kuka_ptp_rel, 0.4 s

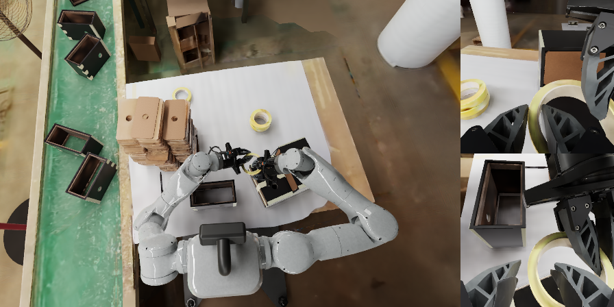R joints 4 -8 -11 -125 44 26 52, 320 -144 210, 8 59 -80, 100 -4 7, 39. L joints 64 -66 -49 -108 -21 42 -33, 401 -129 197, 26 -87 -42, -96 -29 0, 14. Camera 46 -18 1278, 32 -2 -95, -5 -100 0

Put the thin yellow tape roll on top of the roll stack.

R: PTP_REL {A1 -1.48, A2 -2.03, A3 -0.91, A4 -0.14, A5 -0.12, A6 0.46, A7 -3.18}
R: GRIP(0.0)
L: PTP_REL {A1 0.00, A2 -0.01, A3 0.02, A4 0.03, A5 0.02, A6 -0.02, A7 -0.05}
L: GRIP(0.0)
